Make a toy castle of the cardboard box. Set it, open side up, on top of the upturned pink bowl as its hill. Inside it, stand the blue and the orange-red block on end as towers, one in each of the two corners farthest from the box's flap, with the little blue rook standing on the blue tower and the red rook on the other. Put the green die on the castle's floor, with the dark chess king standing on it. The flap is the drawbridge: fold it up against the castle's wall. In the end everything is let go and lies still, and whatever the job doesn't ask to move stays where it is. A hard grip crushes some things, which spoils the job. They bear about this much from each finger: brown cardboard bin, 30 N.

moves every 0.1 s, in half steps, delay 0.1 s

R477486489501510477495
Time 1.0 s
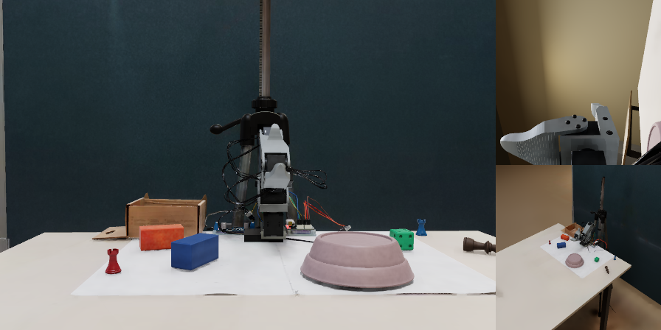C503 R513501378505465407500406535077

R457470479503518455500
R427450482493532432488
R402444486490544413490
R399452507482548414485
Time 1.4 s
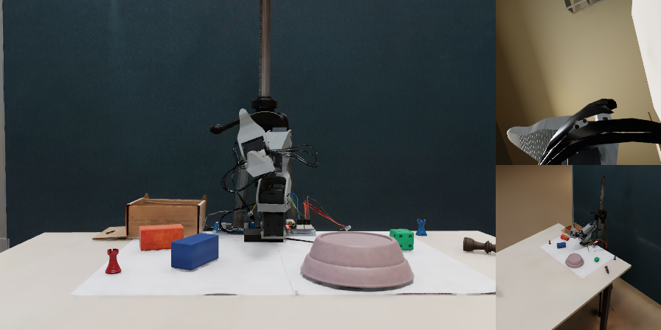C503 R497495374466476409459417537067

R401462527478550415489
R411478544472554415485
R423490555469556420489
R438508563469558420485
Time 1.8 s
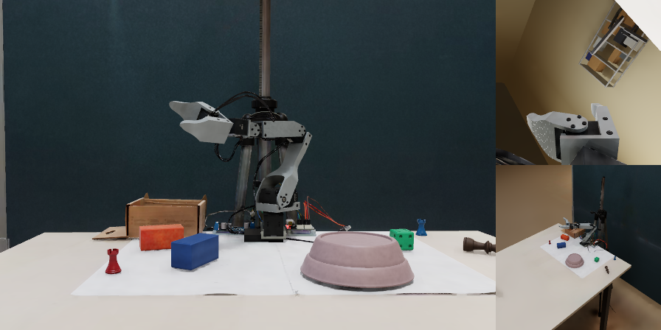C503 R477492383424502435439465571052

R451518568468562424489
R466530570466564429485
R477536571464568430489
R492542569463570431486
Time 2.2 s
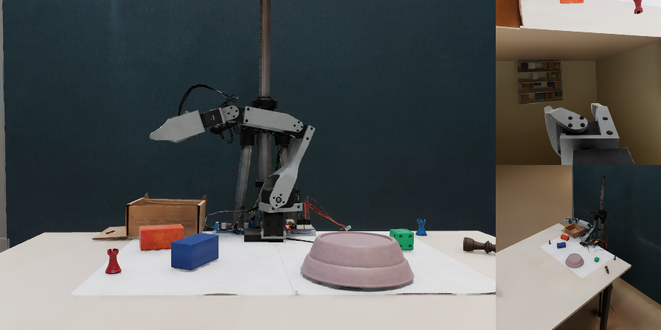C503 R469500399414543473478516596037

R502542565463572434490
R513544563463576434488
R522544558464580438492
R533540549465580443493
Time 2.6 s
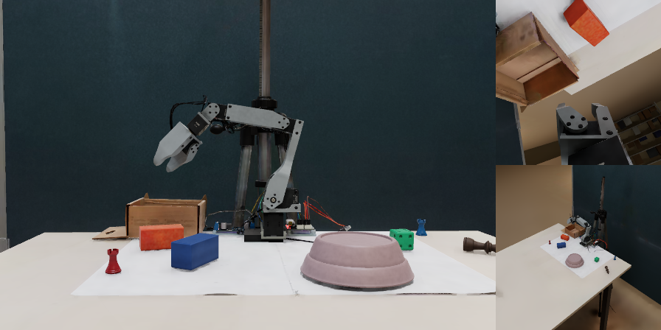C503 R473511413439580501549536579024

R539534543467582441500
R543528537469582444500
R546528528471582446500
R537522518477564456500
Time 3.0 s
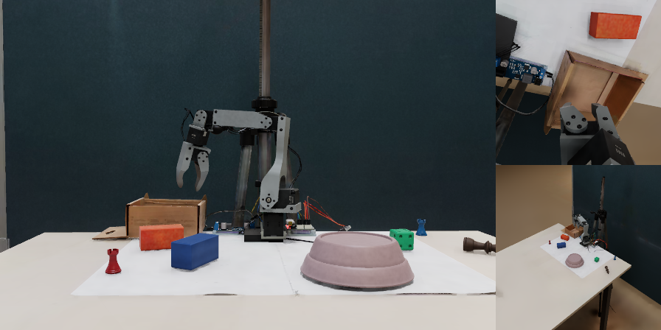C503 R483518421485599503597514522021

R529516512484548466500
R515508505492524485500
R501500501
hold
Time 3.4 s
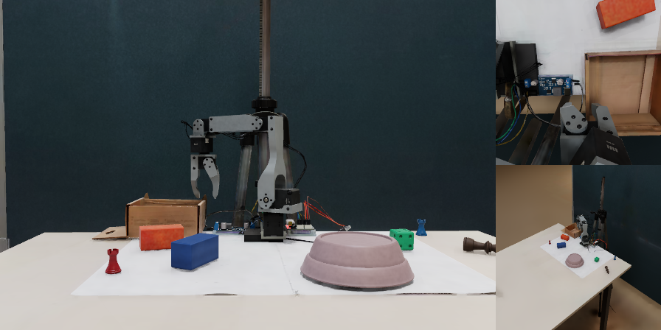C503 R487520423500600497600500500021

hold
R496512498
R495522497501496504500
R500532494
R504540496
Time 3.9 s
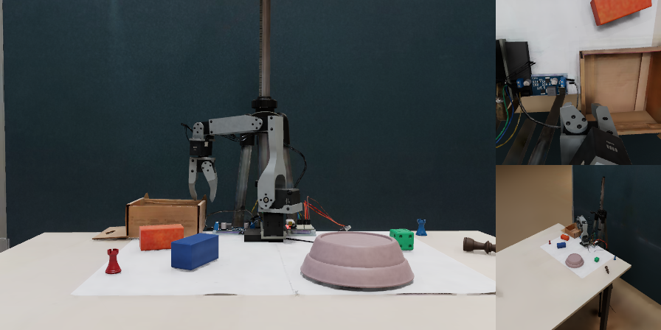C503 R486523423495600500600505500021

R504540496498500494500
R504538496498500494500
R504526496
R506514498
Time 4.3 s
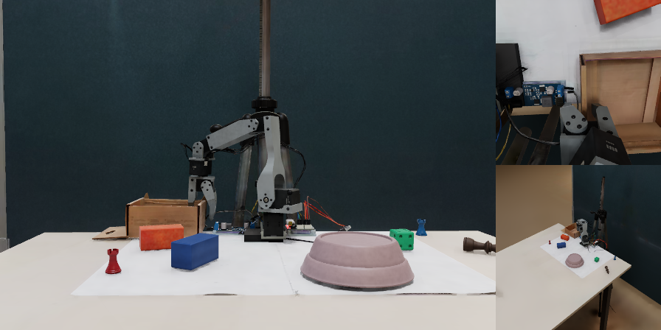C503 R486530423496600499600504499021

R503508497499500499479
R503506497499498499479
R503504497497498497486
R503502497
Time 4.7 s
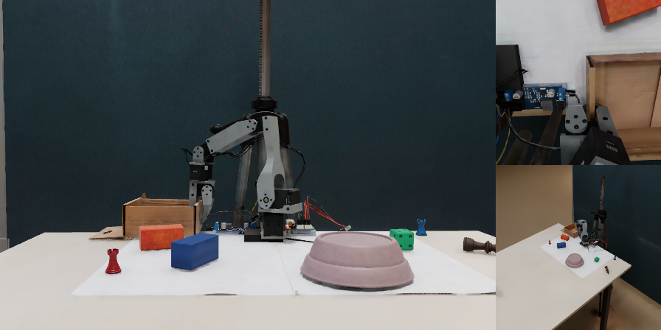C503 R486531423496600499600504499005

R503502497
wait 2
R500486500500498500496
R499468501501498501496
R493456501506474510496
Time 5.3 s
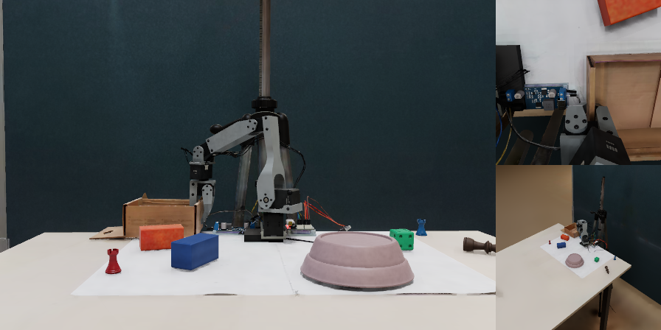C503 R488529422502600496600498499005

R483448507513450523496
R472426511522426537496
R469408514532408542496
R467404514537404542496
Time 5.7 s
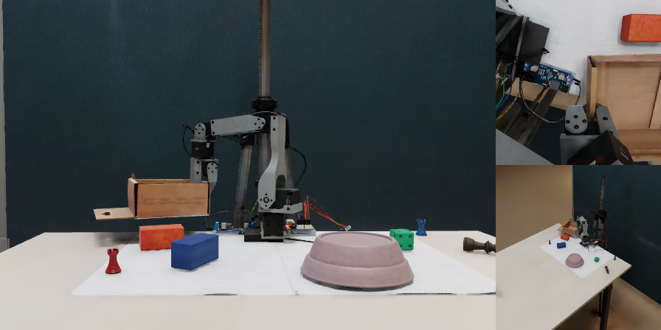C503 R486518423490599502585508552005

R467406514543406539496
R460414512550410544496
R454420509558412547496
R449426505566418556496
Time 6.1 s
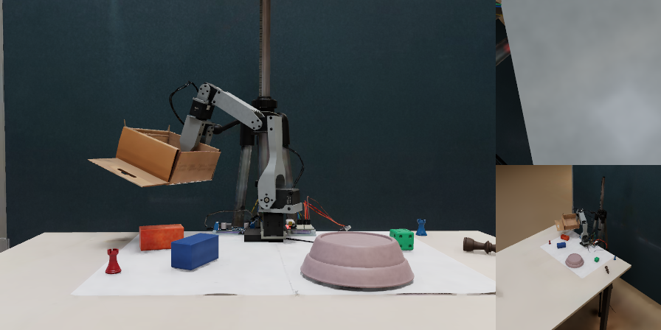C503 R477502426459590515529498596005

R446434500569430559496
R448440495570438555496
R448440493575444554496
R450446489578450549496
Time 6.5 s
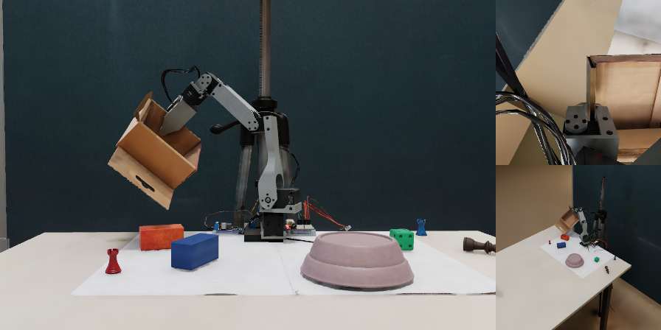C503 R465490426420555523490450586005

R450454486578458546496
R464482484571464517496
R478502482567468491496
R500522482558468472496
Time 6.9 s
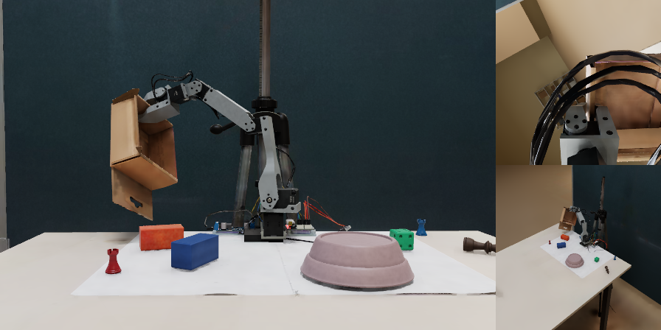C503 R457487423409536519474413541005

R517544483551468458496
R525540489537482497496
R524536494526494536496
R533540495522498552496
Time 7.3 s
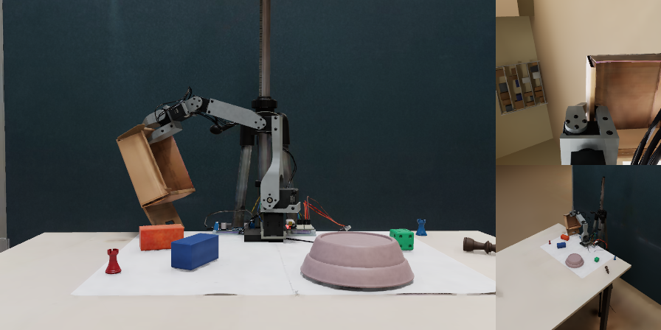C503 R460495421408534518468406511005

R539552495516502558496
R536550495511502546496
R531540496508502533496
R511514498503500513496
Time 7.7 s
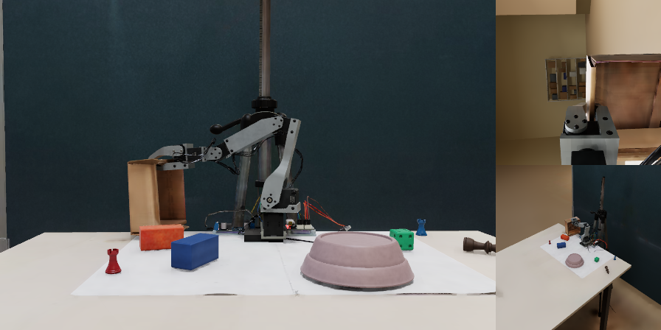C503 R466504420402502519499400502005

hold
R493488501500500494496
R489476502499498490496
R490474501500500494496
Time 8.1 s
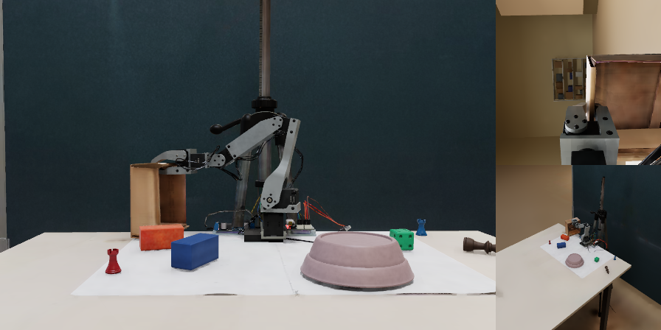C503 R465504420402509519492400504005

R492476499501498499496
R494480500
R497482500502500509496
R500484500502500509496
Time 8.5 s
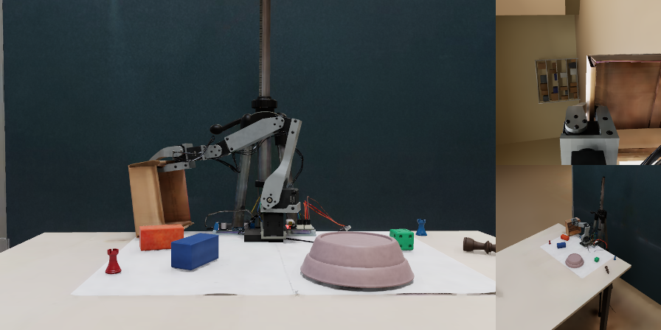C503 R464504420403516519485401505005

R500482500502500509496
R499482501502500509496
R499482501504500510496
R499486499502500509496
R499486499502500506496
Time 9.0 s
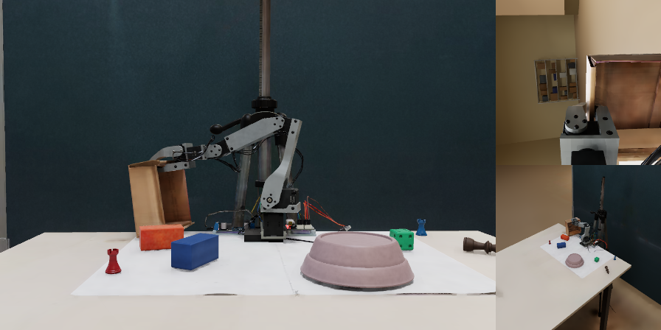C503 R464504420403516519485401505005

R500490500502500506496
R500494500
hold
hold
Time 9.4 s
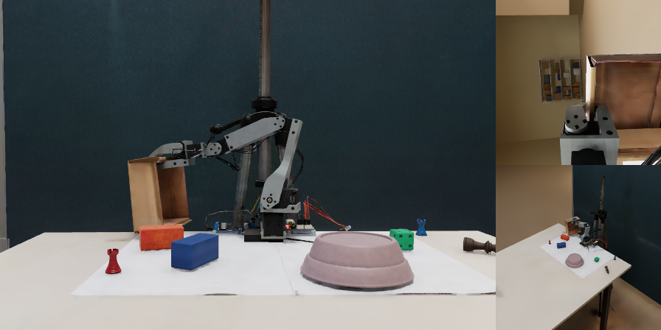C503 R464503420403513519487401505005

hold
R486476499487498503496
R472454498476498506496
R464446462462480502496
R466454429450464491496
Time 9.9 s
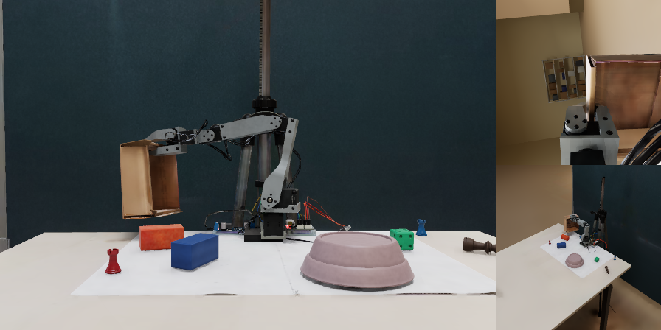C503 R459495417402515511487403520005

R489474392449448479496
R511494367451438469496
R535506365459438456496
R552504371464440454496
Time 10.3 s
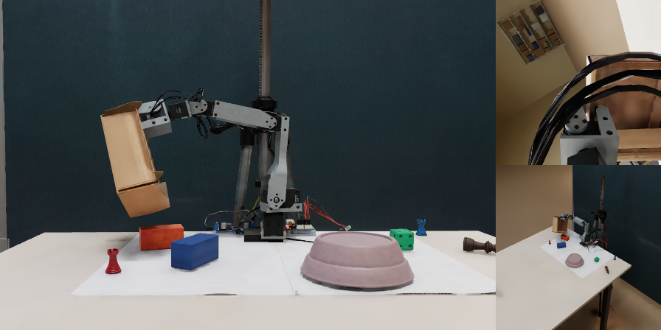C503 R461492391413533464453421540005

R571502381473444449496
R586504392483446445496
R599514412496452442496
R609526427511456437496
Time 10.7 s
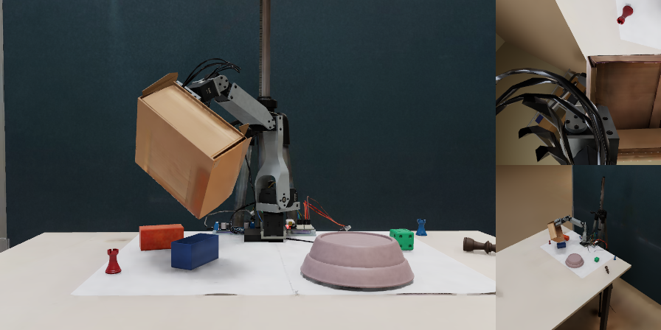C503 R479493368452553430415453523005

R615552454536464436496
R616572477558472438496
R613582498577478451496
R611584514583482467496
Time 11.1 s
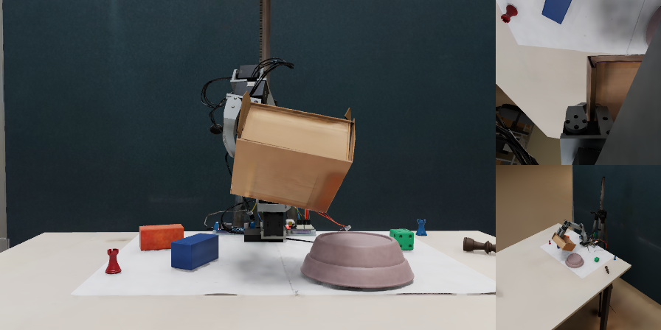C503 R504506361496587451400492494005

R585570521570490486496
R561556523557492498496
R529532517534498502496
R507512507515500502496
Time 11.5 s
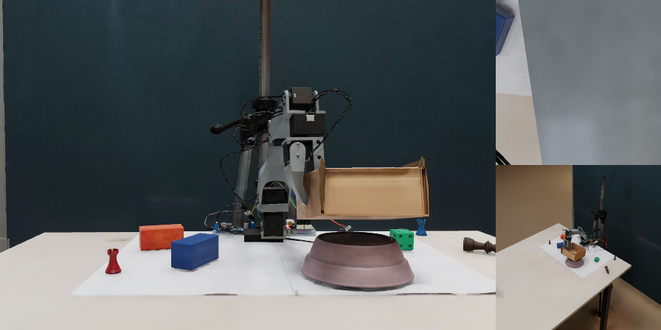C503 R519515364505598483401502485005

R498508504510504502496
R498506504506504500496
R498504504506502500496
R498504504506502500496
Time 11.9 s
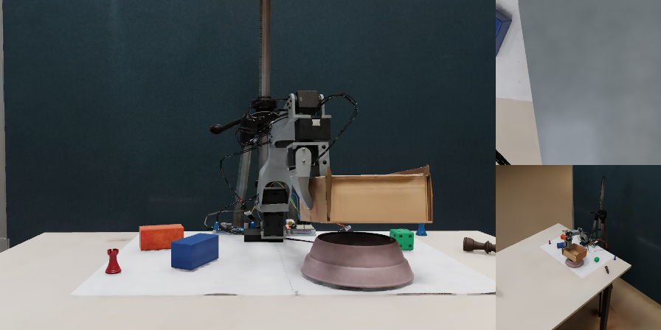C503 R518516365504599486401502485005

R498504504506502500496
R498504504
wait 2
R494512502513506502496
R490522504524510503496
R494526502522506504496
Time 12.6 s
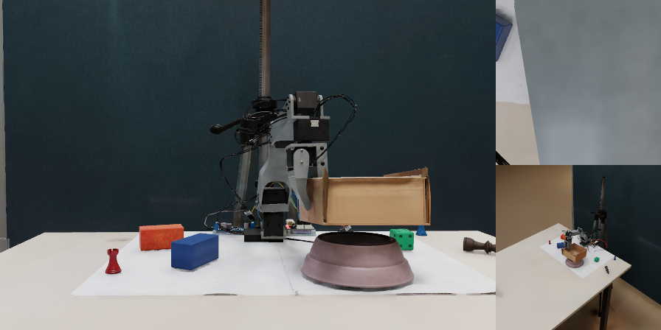C503 R517519366502600498401502490005

R500520497510500502496
R502510496
R500504497497500500496
R500504497497500500514
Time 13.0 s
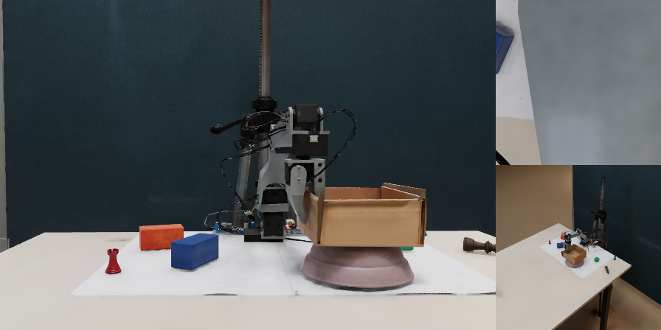C503 R517520365502600498400502491005

R500504500501498501514
R501504501503498500512
R501504501503498500506
R500504500
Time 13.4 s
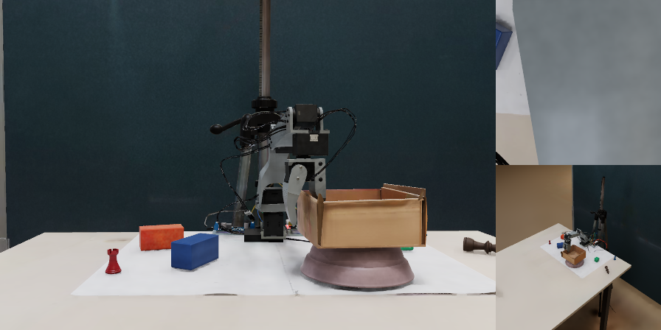C503 R517520365502600497400502491017

hold
hold
hold
hold
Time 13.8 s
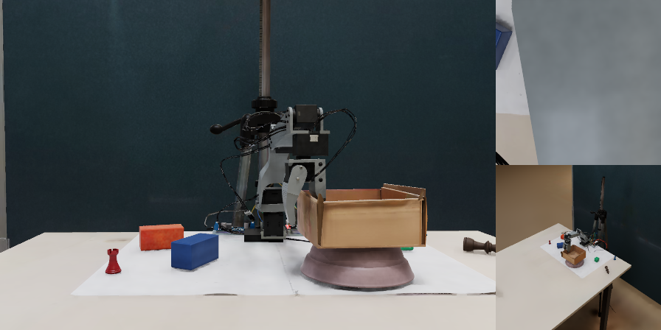C503 R517520365502600497400502491018

hold
R506496500496496498500
R513492499492492499500
R508472501478496496500
R504454499465498494500
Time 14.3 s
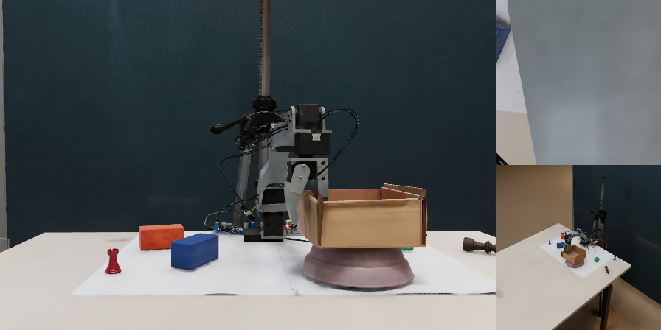C503 R518518365504599490401502488018

R503444497459498493500
R502444496455500492500
R533460510471494488500
R566480527494488487500
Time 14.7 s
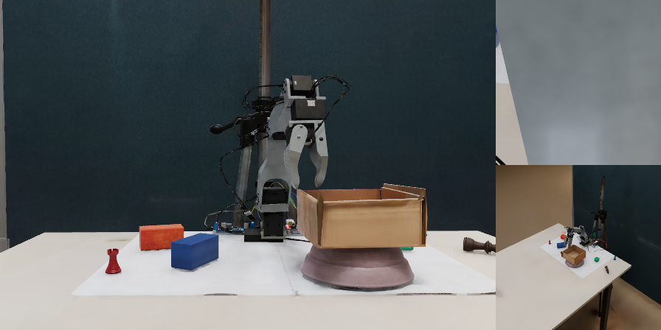C503 R521508366510593465401506486018

R592486555507480483510
R606484577510476481510
R591492593516476485514
R575502599522482491510
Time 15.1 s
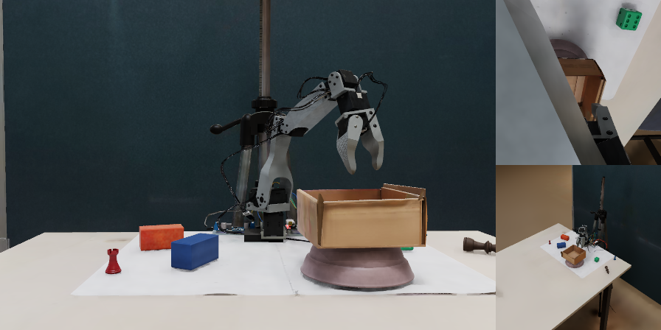C503 R542507380526594477406520474027

R563538580528500507509
R553576557530516527505
R539584538525522537500
R530572524516520534500
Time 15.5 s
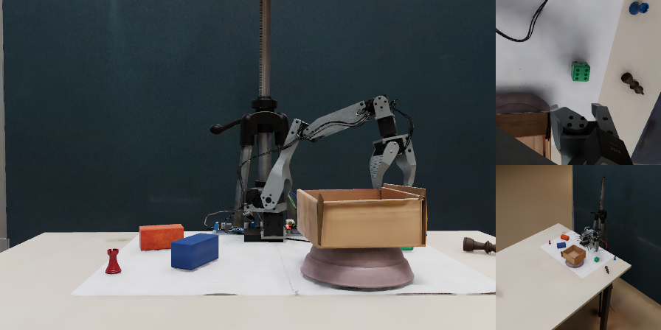C503 R553519394511599495401510486035

R518538511506510516500
R508506503
R506494500498500494500
R504494502
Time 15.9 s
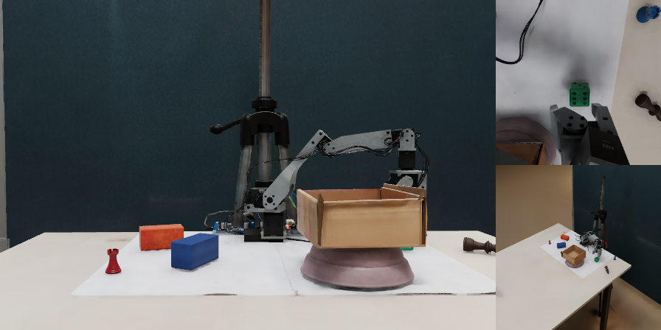C503 R555525396501600499400500491035

R506494500498500494500
R503494500
R503496500
hold
hold
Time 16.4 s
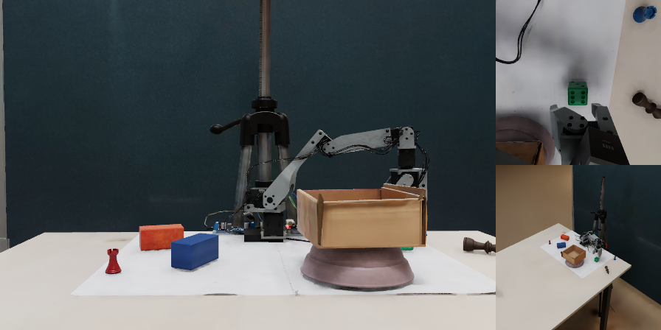C503 R555524396503600498400502491035

hold
R499518499501498504500
R499536499501494507500
R494538500504496510500
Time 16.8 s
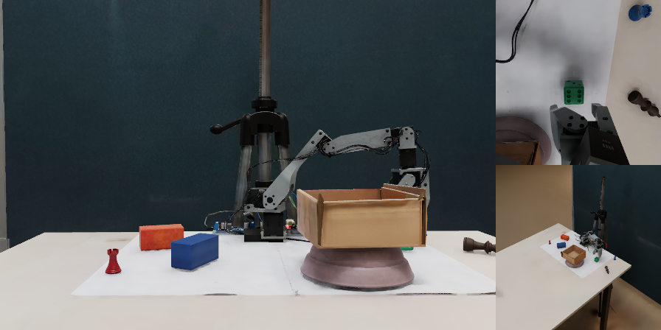C503 R556526395506600497401506490035

R493534501504498510500
R493526501501498507500
R491518502502498509500
R494510502501498507465
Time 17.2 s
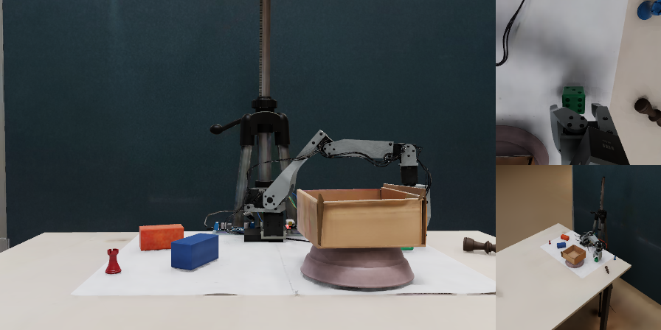C503 R556530395504600498401504490035

R496508501501498504465
R494508500501498504472
R493508501502498506477
R494508502502498506477
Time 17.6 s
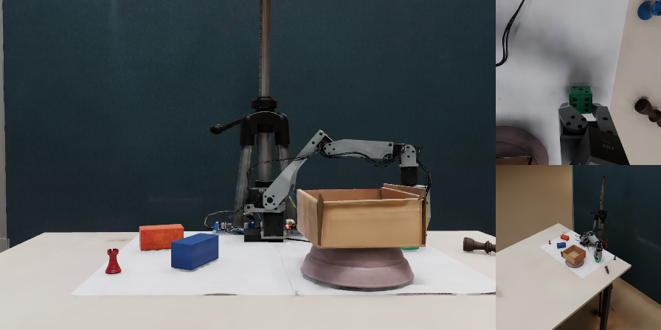C503 R556530395505600497401505490024

R494508502502498506477
R494506500
R496506501
R496506501
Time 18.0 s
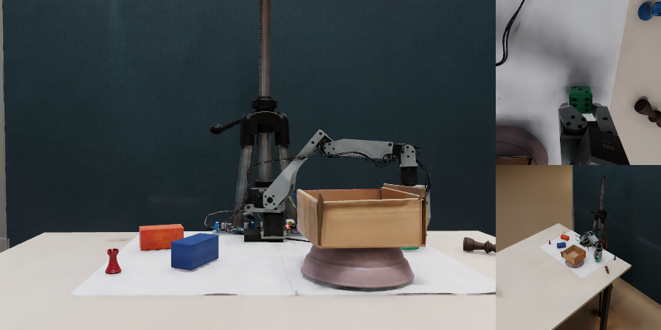C503 R556530395505600497401505489024

R496504501
R496504501
R497504500
hold
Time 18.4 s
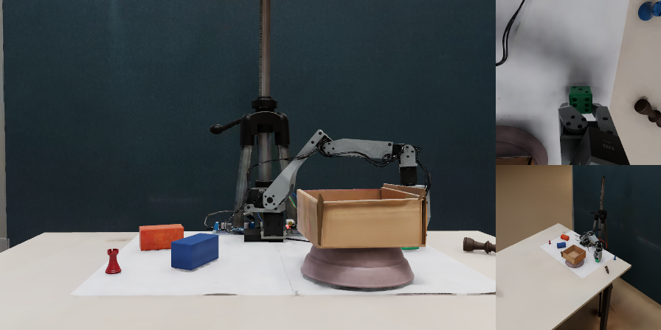C503 R556530395506600497401505489024

R500478500
R500454500500502500490
R509438489492496470490
R514426482483490445490
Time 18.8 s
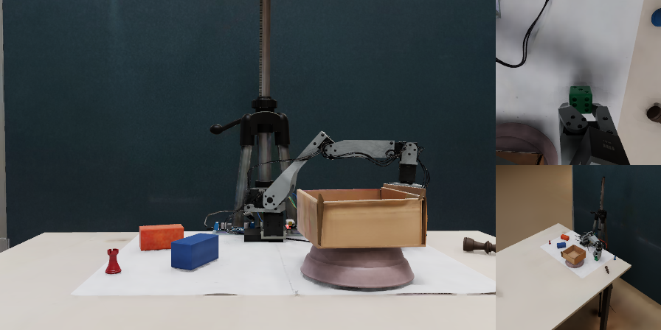C503 R554526396500600499401500486024

R504398475473486430490
R498384470463484426490
R480392453460496437490
R462408440458510452490
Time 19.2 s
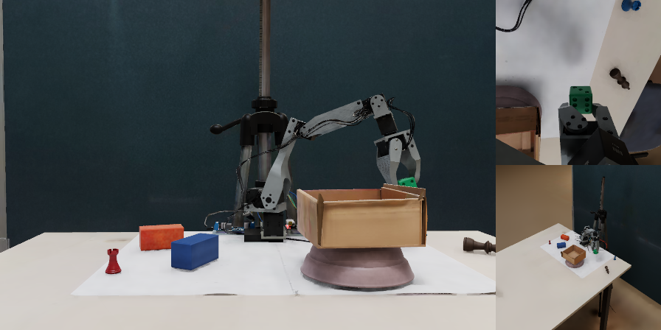C503 R552509389536591482409531472024

R446440433467522478490
R430468431479528503490
R438488448492524512490
R452498467499518511490
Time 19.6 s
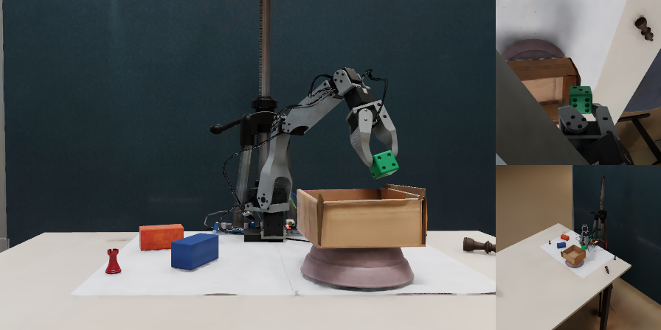C503 R540505376530590468405525483024

R475494484497510503490
R495484494492504494490
R500482497489502491490
R500480497488502489490
